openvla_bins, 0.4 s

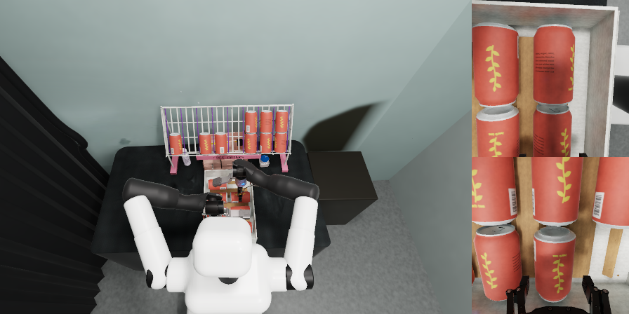R 21 201 1334, 0 53 85, -5 -85 53, 72. L -91 351 1235, 0 54 84, 4 84 -54, 72. Camera 1324, 0 -54 -84

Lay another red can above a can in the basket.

128 148 157 128 129 129 255 128 149 157 128 128 129 255
